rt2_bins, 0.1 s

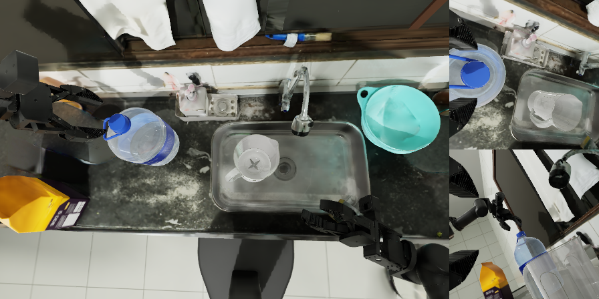R 268 -177 303, 42 87 24, -34 40 -85, 70. L 476 336 447, 12 -45 -88, -97 -22 -2, 65. Camera 298 -2 944, 20 8 -98, 1 -100 -8

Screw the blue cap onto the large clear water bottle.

1 128 128 128 128 128 128 84 128 128 128 128 128 128 95
